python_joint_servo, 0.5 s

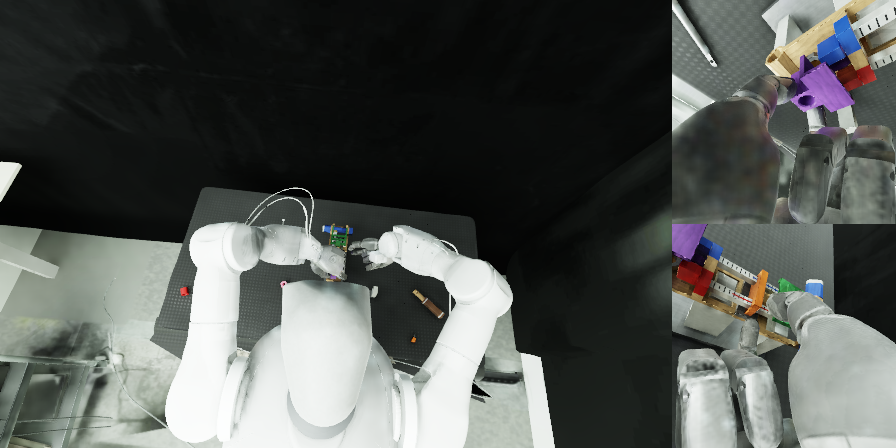R joints 112 -24 -57 79 49 -3 -31, 468 -51 153, -2 94 -35, 17 34 92, 18, tips -41 -83 194, -37 -105 192, -21 -77 97, -3 -80 91, 17 -87 79. L joints 115 -6 -64 84 -100 -37 18, 374 5 132, 0 -4 -100, 11 -99 4, 17, tips -42 88 192, -41 112 193, -20 80 100, 0 82 92, 19 85 84. Camera 52 -12 1242, 43 2 -90, 10 -99 2
right.servo_j([1.956, -0.420, -0.989, 1.386, 0.855, -0.056, -0.543])
right.gripper.move(0.018)
right.move_thumb(-0.041, -0.083, 0.194)
right.move_index(-0.037, -0.105, 0.192)
right.move_middle(-0.021, -0.077, 0.097)
right.move_ring(-0.003, -0.080, 0.091)
right.move_little(0.017, -0.087, 0.079)
left.servo_j([2.004, -0.105, -1.109, 1.473, -1.739, -0.652, 0.322])
left.gripper.move(0.017)
left.move_thumb(-0.042, 0.088, 0.192)
left.move_index(-0.041, 0.112, 0.193)
left.move_middle(-0.020, 0.080, 0.100)
left.move_ring(0.000, 0.082, 0.092)
left.move_little(0.019, 0.085, 0.084)

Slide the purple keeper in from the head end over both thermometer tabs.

right.servo_j([1.956, -0.420, -0.990, 1.386, 0.856, -0.056, -0.543])
right.gripper.move(0.021)
right.move_thumb(-0.040, -0.083, 0.194)
left.servo_j([1.980, -0.118, -1.086, 1.452, -1.753, -0.643, 0.344])
left.gripper.move(0.000)
